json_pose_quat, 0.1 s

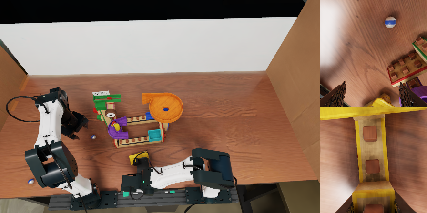R 88 31 35, 41 11 -91, 27 -96 0, 31. L 259 307 174, 1 -14 -99, 86 -50 8, 56. Camera -150 -30 964, 56 -2 -83, -4 -100 0
{"right": {"position": [0.088, 0.031, 0.035], "rotation": [0.029, -0.967, -0.135, -0.216], "gripper": 0.031}, "left": {"position": [0.259, 0.307, 0.174], "rotation": [0.063, 0.865, 0.498, -0.028], "gripper": 0.056}}

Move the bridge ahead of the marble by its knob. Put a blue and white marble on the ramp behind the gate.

{"right": {"position": [0.088, 0.031, 0.034], "gripper": 0.000}, "left": {"position": [0.279, 0.323, 0.154], "rotation": [0.070, 0.823, 0.561, -0.056]}}
